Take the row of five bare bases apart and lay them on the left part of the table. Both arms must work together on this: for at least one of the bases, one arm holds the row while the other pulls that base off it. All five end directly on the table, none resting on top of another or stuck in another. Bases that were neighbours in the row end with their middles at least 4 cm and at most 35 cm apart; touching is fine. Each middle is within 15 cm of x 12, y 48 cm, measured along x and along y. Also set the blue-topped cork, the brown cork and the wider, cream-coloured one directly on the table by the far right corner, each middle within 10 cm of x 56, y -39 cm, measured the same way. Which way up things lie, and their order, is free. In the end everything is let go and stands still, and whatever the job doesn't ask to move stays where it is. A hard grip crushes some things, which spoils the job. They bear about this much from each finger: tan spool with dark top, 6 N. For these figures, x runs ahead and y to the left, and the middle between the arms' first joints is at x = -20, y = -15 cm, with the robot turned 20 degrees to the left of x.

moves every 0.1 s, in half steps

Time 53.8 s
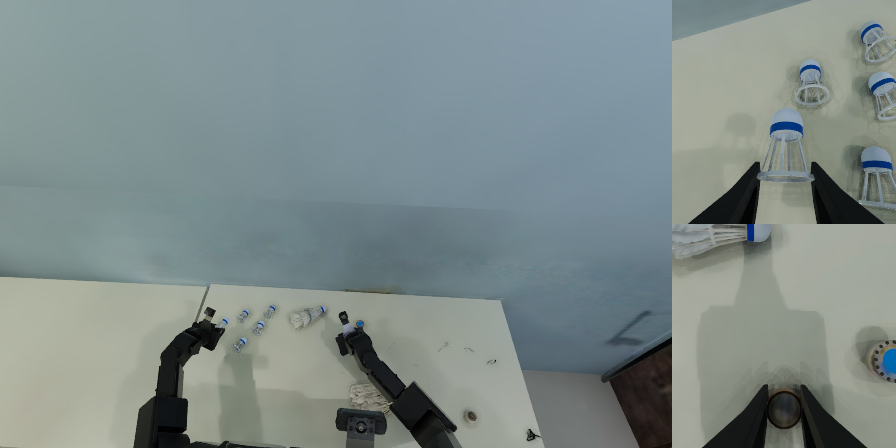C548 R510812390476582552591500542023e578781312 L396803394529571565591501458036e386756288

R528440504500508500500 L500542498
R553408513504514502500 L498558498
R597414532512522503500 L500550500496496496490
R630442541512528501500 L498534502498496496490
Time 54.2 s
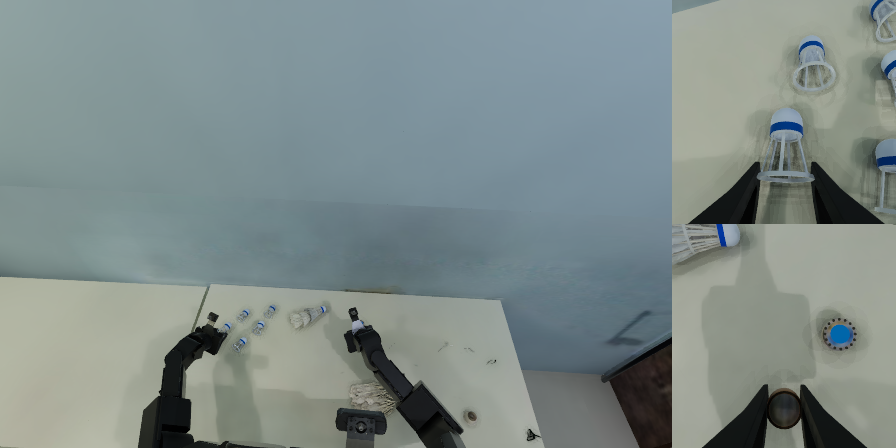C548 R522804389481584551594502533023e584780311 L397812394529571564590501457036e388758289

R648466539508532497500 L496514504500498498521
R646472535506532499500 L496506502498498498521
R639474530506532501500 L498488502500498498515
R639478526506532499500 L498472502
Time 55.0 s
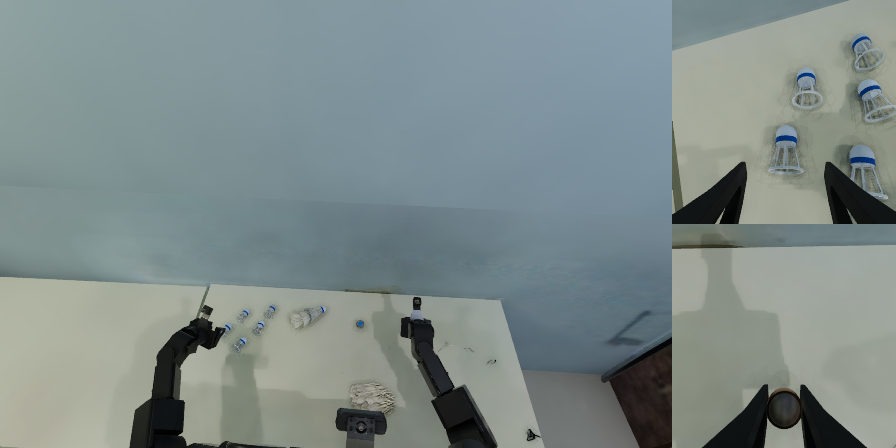C548 R575803398505583555599501490023e604775303 L396797392530570564591500458055e384755285

R649480529504534498500 L485460469
R649480529504534498500 L488480475
R646472535506534499500 L493488487
R650466537506536499500 L493490495
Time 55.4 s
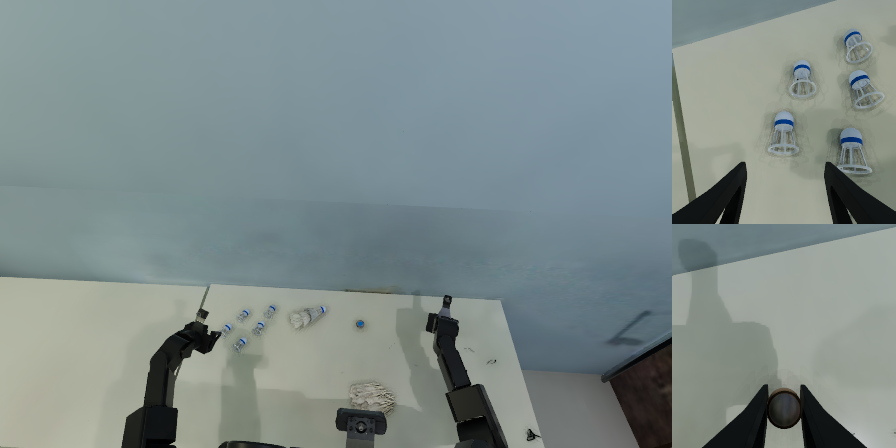C548 R602804401518583552595500468023e610772302 L395794388530571564590501457055e382753281

R641476534504532500500 L494488503
R633486530504530500500e510474525 L494488503
R596514522504522500500e498488520 L494490501
R562534517504516500500 L494488503
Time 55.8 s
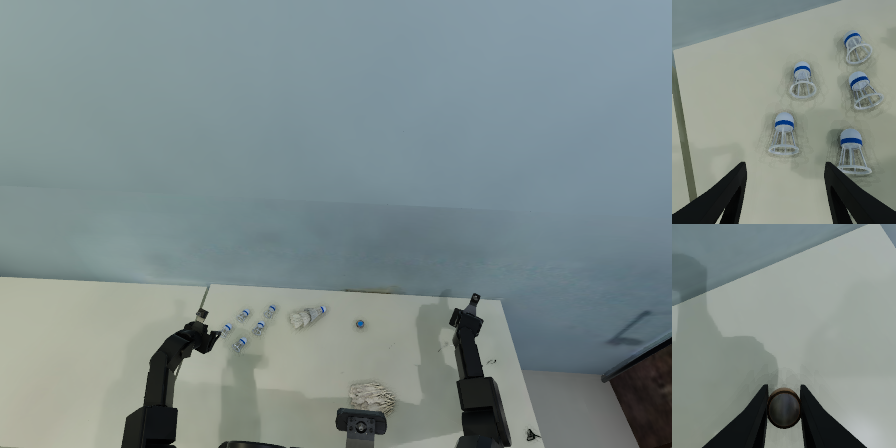C548 R625806404528582549588499452023e612769304 L394794388530571564591501458055e382753281

R517534515500506502500 L496492500
R499516516 L498496500
R499494516
R499492510
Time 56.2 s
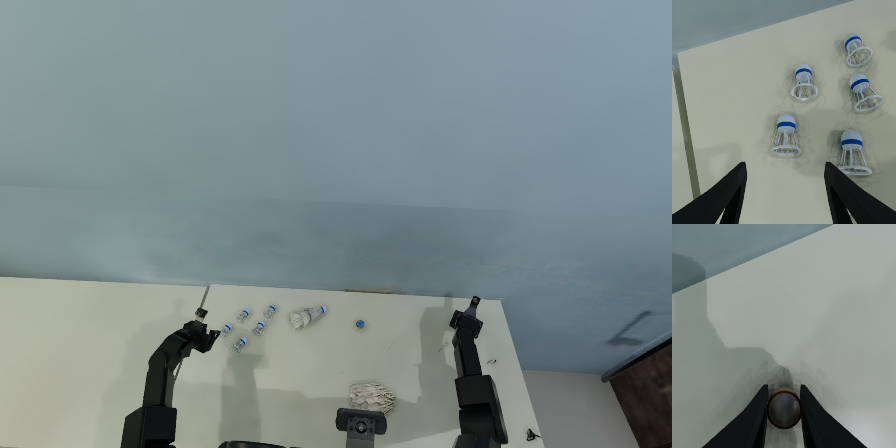C548 R627812405530582549586498450023e611769306 L394793388530570565591501458055e382752281

R499490510
R499490510
R499490510
R499490510
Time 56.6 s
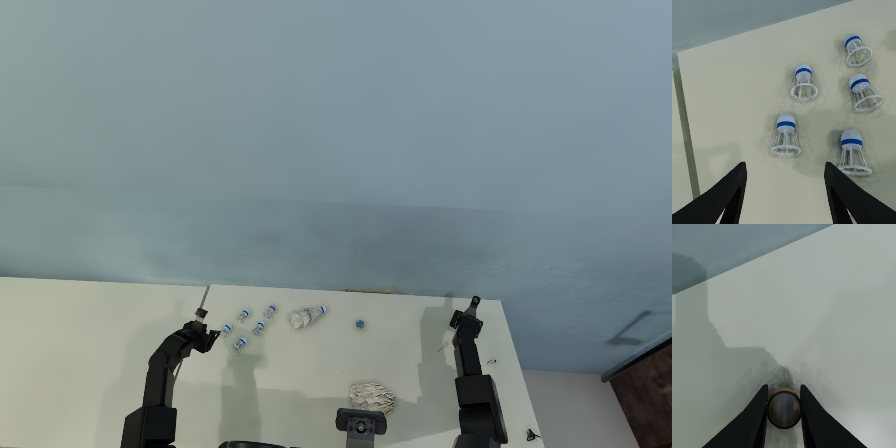C548 R627812406529582549586499450023e611769306 L394793388530570565591501458055e382752281

R497494506
R498494504
R498494504
R498494504
R498494504
R498494502
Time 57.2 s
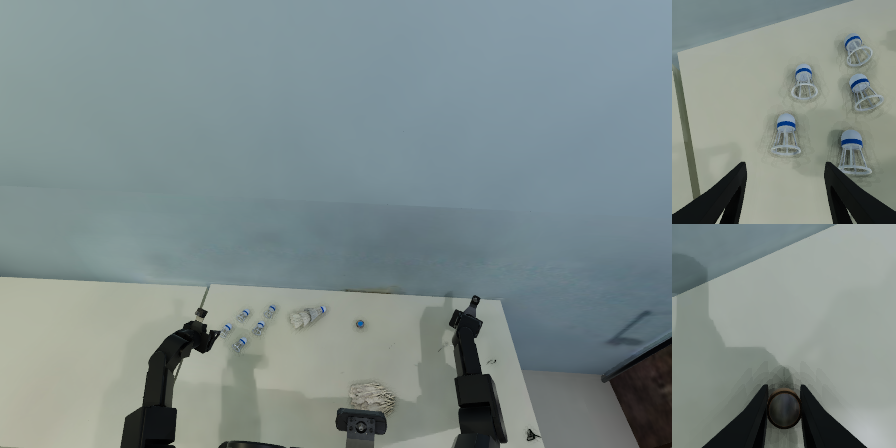C548 R627812406529582549586499450023e610769306 L394793388530570565591501458055e382752281

R500494502
R500494502
R502494502
R502496502
R502496502
R502496502
R502496502
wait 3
R502502500
hold
R500502500500500500524
R500502500500500500524
R500486500500500500515
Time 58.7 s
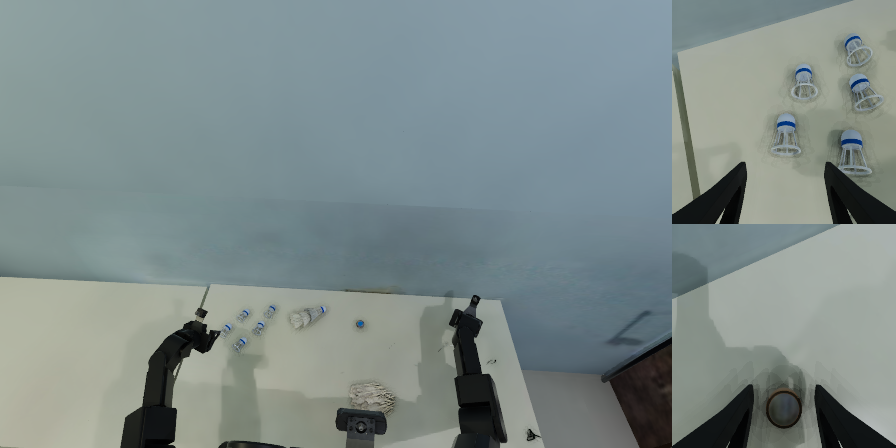C548 R626812406529583548586500450045e611768306 L394793388530570565591501458055e382752281

R500470500
R496434478
R496404456
R492428412507500493511
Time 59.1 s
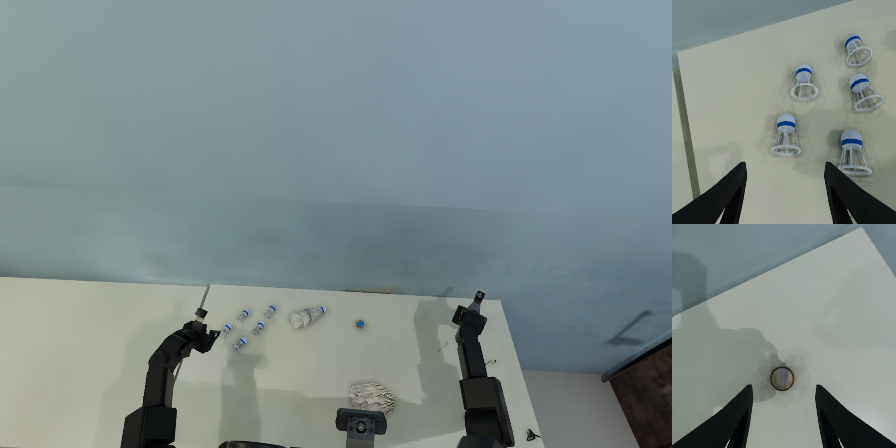C548 R625800403527583548586501449045e614767304 L394793388530570565591501458055e382752281

R479480371504502496511
R467514348498500498506
R467504356
R474486364506500495500
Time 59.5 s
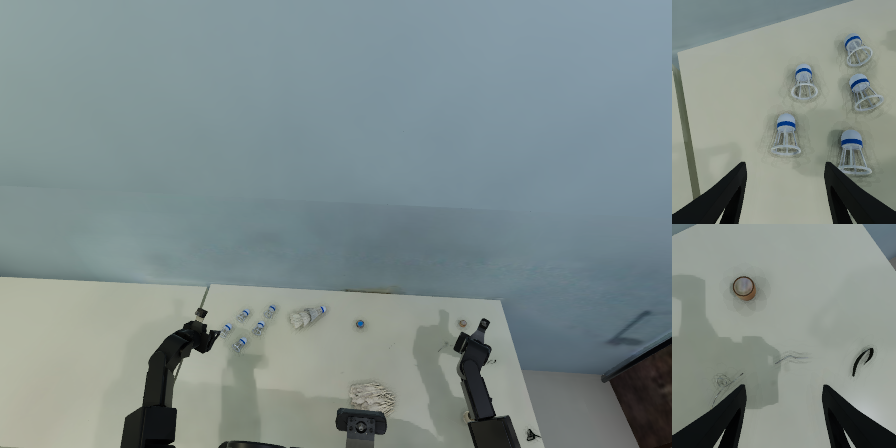C548 R621799373530583547584501446055e620774278 L394793388530570565591501458055e382752281

R474490360
R469498356502500498500
R471498354500502498500
R474494364
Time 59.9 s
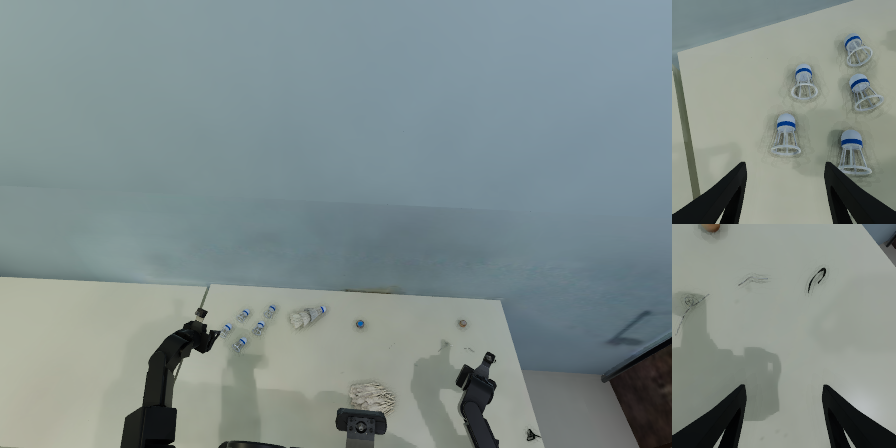C548 R616799345531583547583500444055e621774254 L394793388530570565591501458055e382752281

R475496372500500500500
R481504395
R483512417e495476420
R489520449e496486450
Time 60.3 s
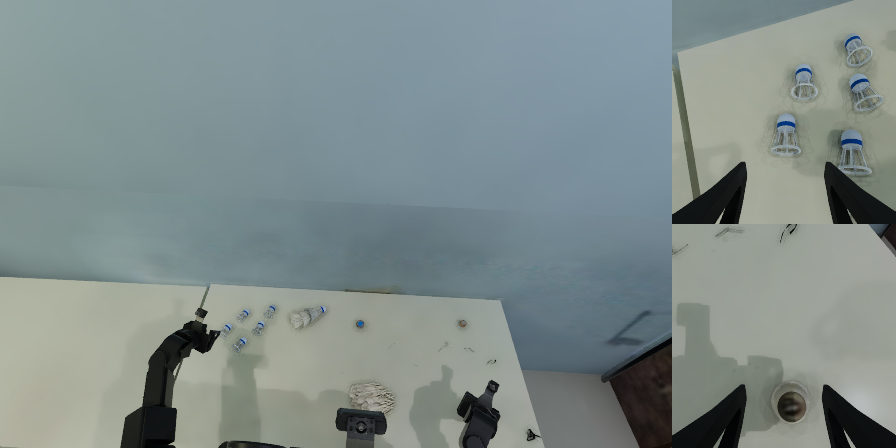C548 R613800327532582548582501443055e620771237 L394793388530570565591501458055e382752281

R493524466496500500500
R499514484
R499512486
R497510488
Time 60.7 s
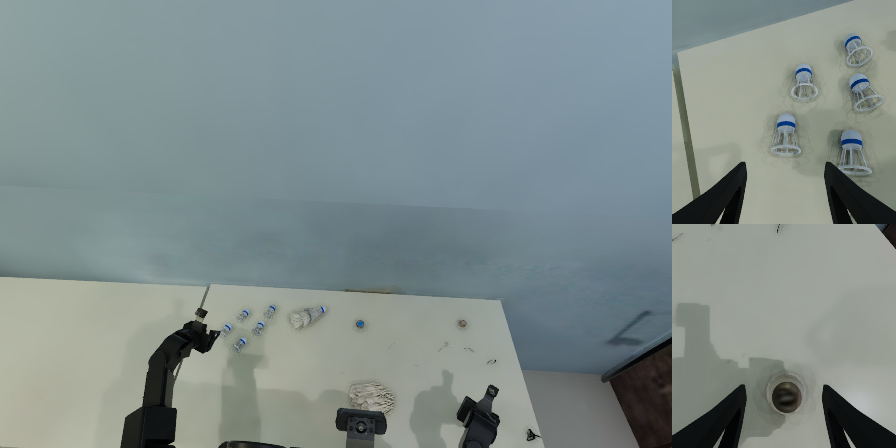C548 R613801326532582548582500443055e620770234 L394793388530570565591501458055e382752281

R497510488
R497508492
R500504496
hold
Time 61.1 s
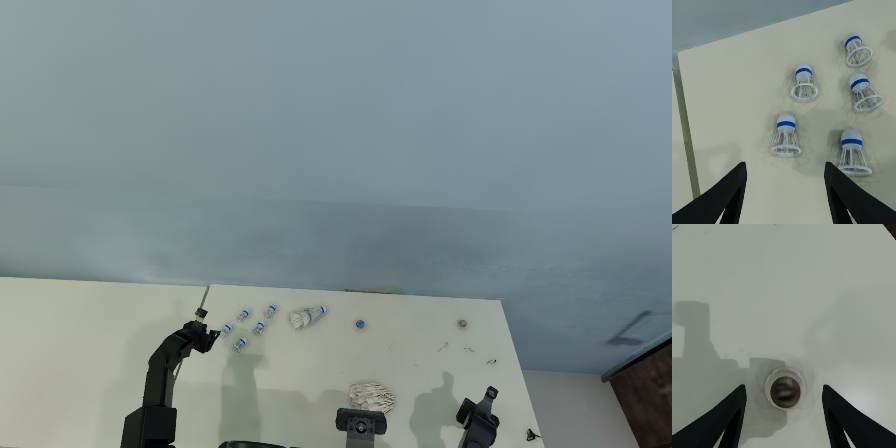C548 R612802325532582547582500443055e620770233 L394793388530570565591501458055e382752281

hold
R500514498
R500526498
R502548496
R504556496
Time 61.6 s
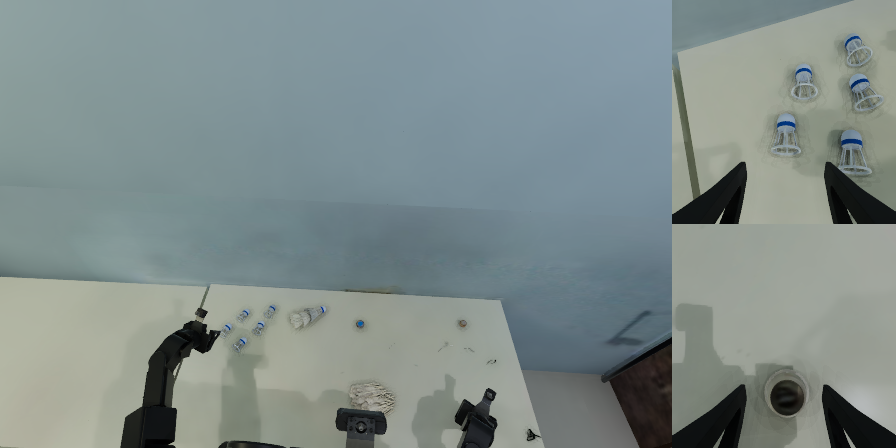C548 R612807325533581548582501443055e617772232 L394793388530570565591501458055e382752281

R503548494
R503536494
R502518498
R502510498
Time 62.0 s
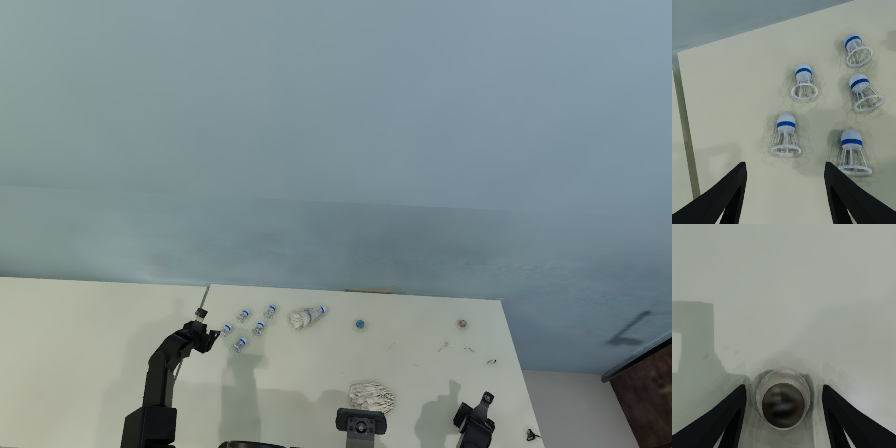C548 R613812324533582547582500442055e615773231 L394793388530570565591501458055e382752281

R500504498
R500504498
R500504498
R500504498
R500504498
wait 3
R500500500500500500495
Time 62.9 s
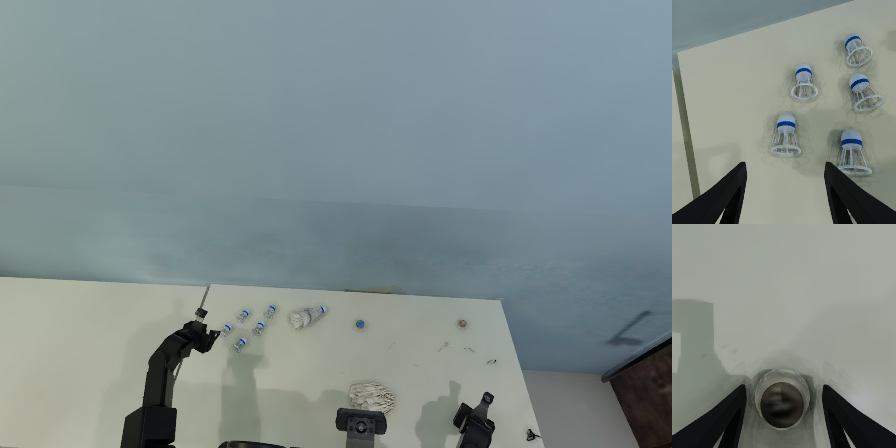C548 R613813324533582547582500442054e615773231 L394793388530570565591501458055e382752281

R500500500500500500495
R500500500500500500492
R500500500500500500492
R500500500500500500492
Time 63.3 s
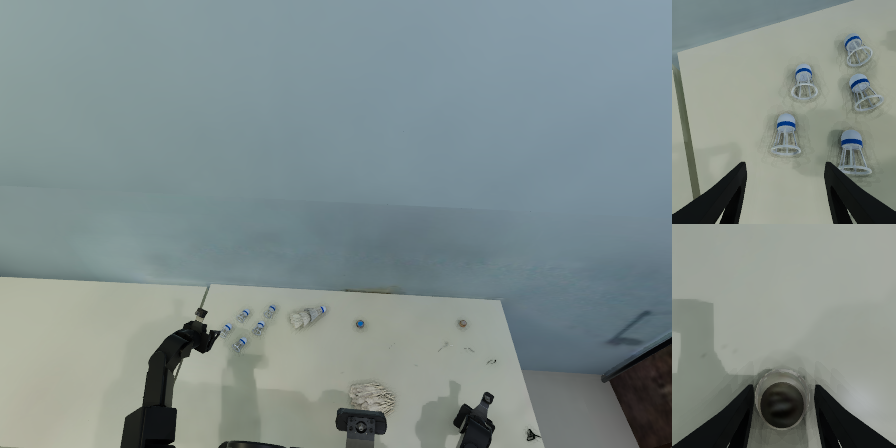C548 R613813324533582547582500442044e615773231 L394793388530570565591501458055e382752281

R500500500500500500492
R500500500500500500492
R500500500500500500495
hold
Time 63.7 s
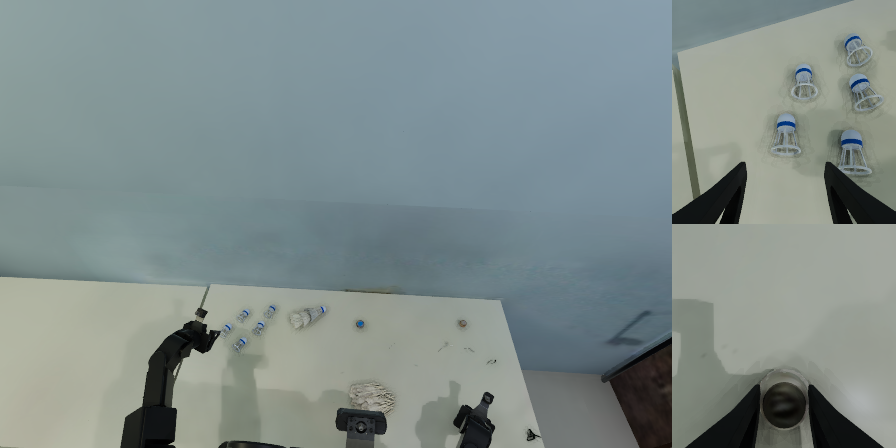C548 R613813324533582547582500442034e615773231 L394793388530570565591501458055e382752281

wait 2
R500484500
R500468502
R513438533
R526408568506496495500
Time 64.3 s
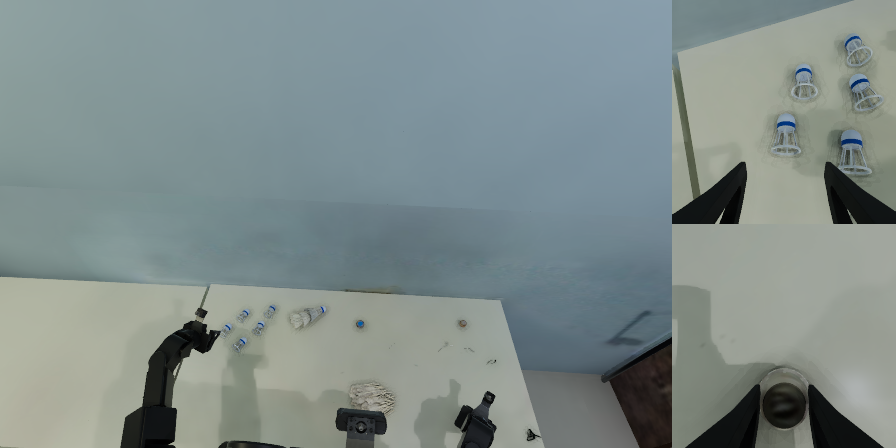C548 R612811322530586541581499442034e617772232 L394793388530570565591501458055e382752281

R545418623513494493500
R551454644512494495500
R556494640502498498500
R560500635500498496500
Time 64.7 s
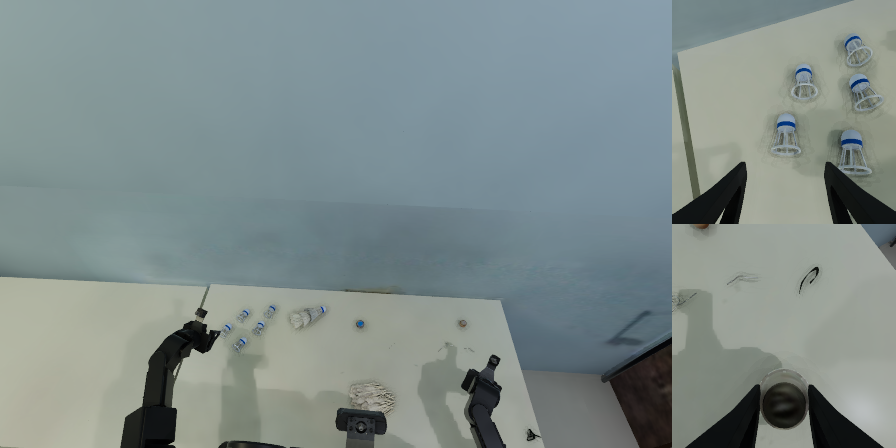C548 R621801351529583548584501446034e624772256 L394793388530570565591501458055e382752281

R562496637
R562496637500500498500
R562498637500500500500
R558502633498500500500
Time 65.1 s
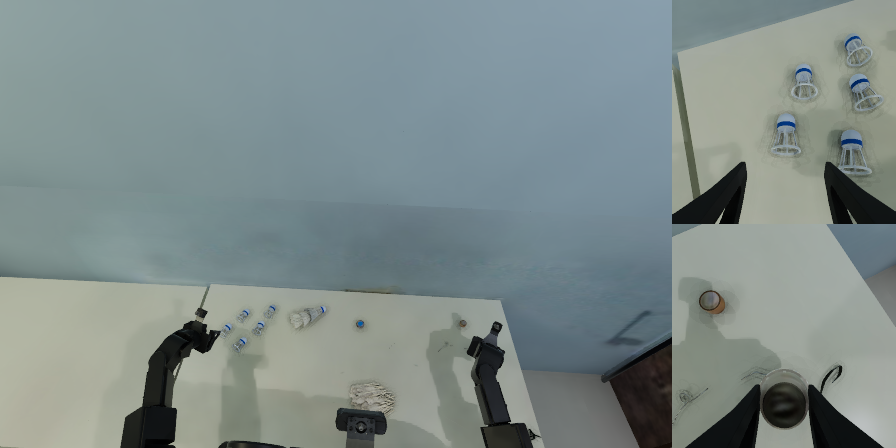C548 R632800378529582550586501449034e624769278 L394793388530570565591501458055e382752281

R555510626498500500500
R554514618
R539542577496502500500
R524562544
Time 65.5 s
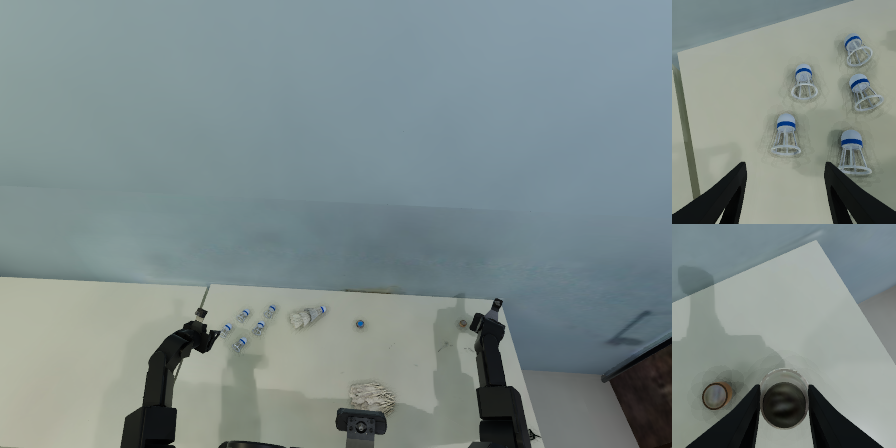C548 R641804399529581551587501450034e621765297 L394793388530570565591501458055e382752281

R511558513
R504542502
R501506508
R499494508
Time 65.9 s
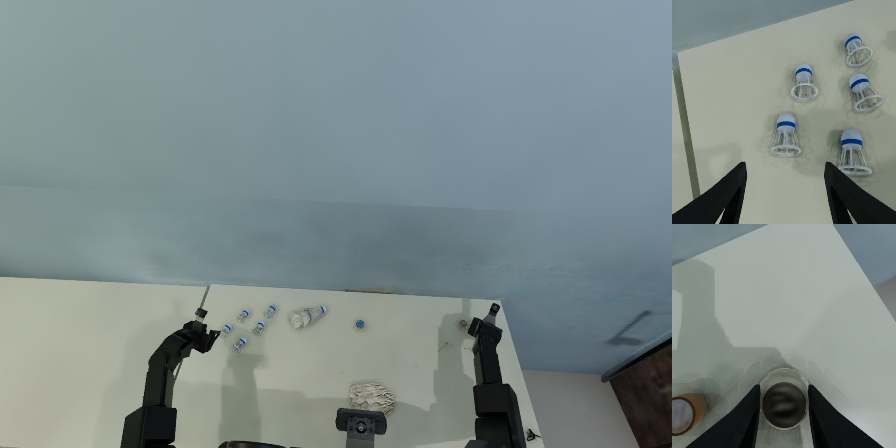C548 R642813398529583548586500449034e619766299 L394793388530570565591501458055e382752281

R499490508
R499490508
R499490508
R499490508
R499490508
R499492508
R499494506
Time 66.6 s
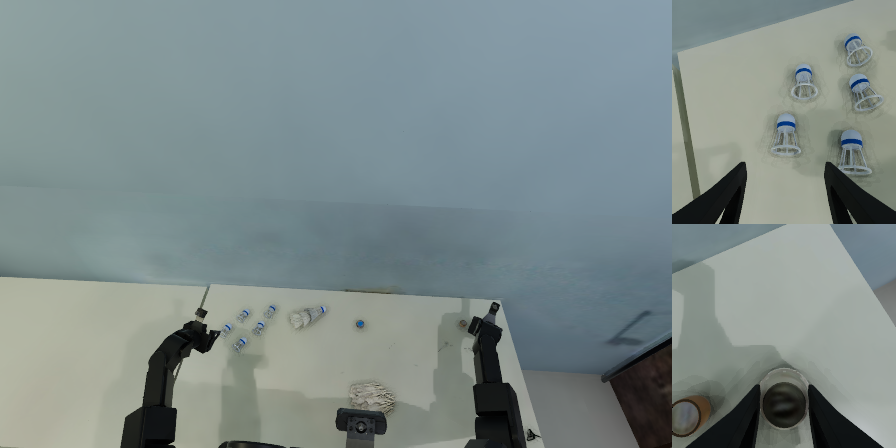C548 R642811399529582549586500449034e619765299 L394793388530570565591501458055e382752281

hold
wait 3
R500504500
R500506500
R500508498
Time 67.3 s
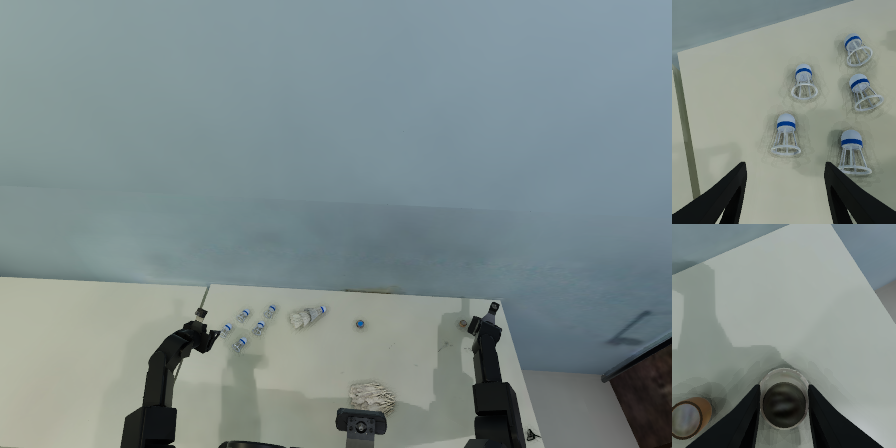C548 R642812399529582549586500450034e619765299 L394793388530570565591501458055e382752281

R500506498
R500504498500500500519
R500504498500500500519
R500486498500500500511
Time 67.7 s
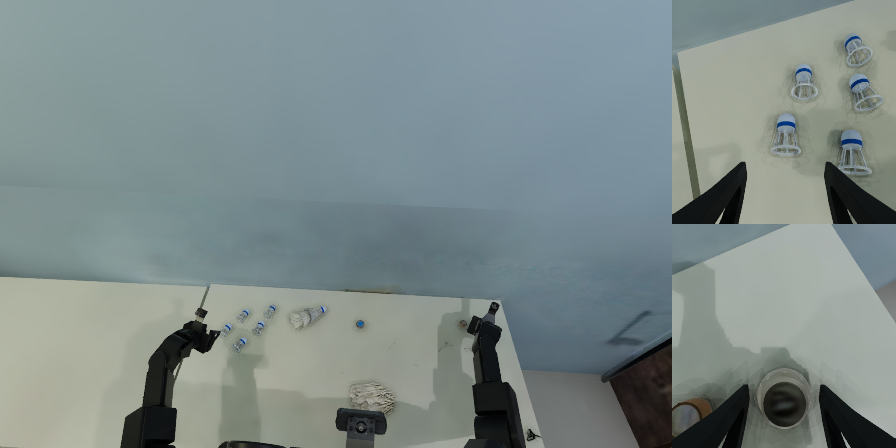C548 R641812399529582549586500450051e619765300 L394793388530570565591501458055e382752281

R500468498
R474430502502494498500
R450400506504488498500
R409420512508478495500
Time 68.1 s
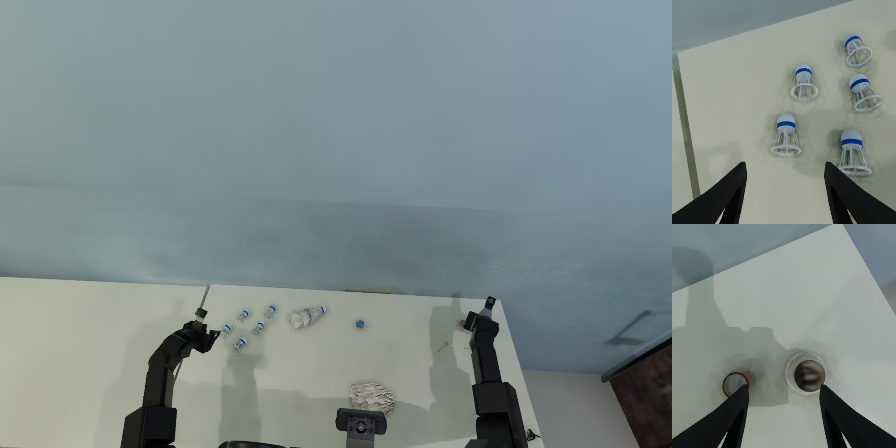C548 R633801400525584549589501454051e619765299 L394793388530570565591501458055e382752281

R377458513508472495500
R352490507504470498500
R341510500500470500500
R345512498498470500500
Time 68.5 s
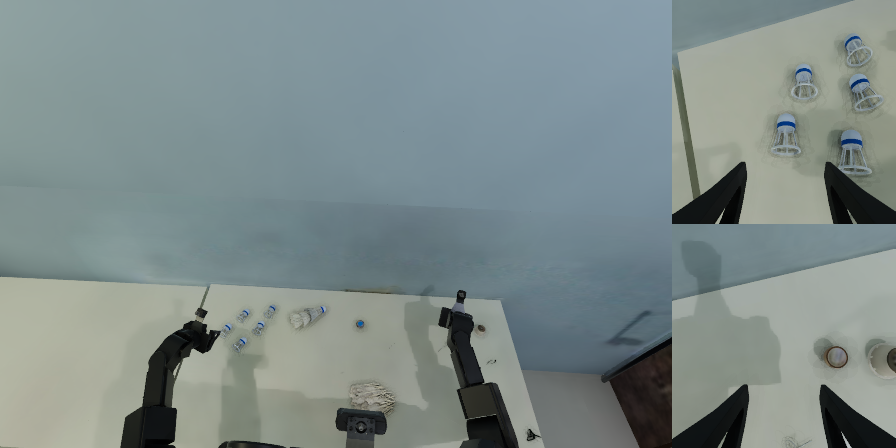C548 R609797402517582554595501470051e615768301 L394793388530570565591501458055e382752281

R355504499500470500500
R356502501502470500500
R354502501502472498500e444528521
R351502499500472500500
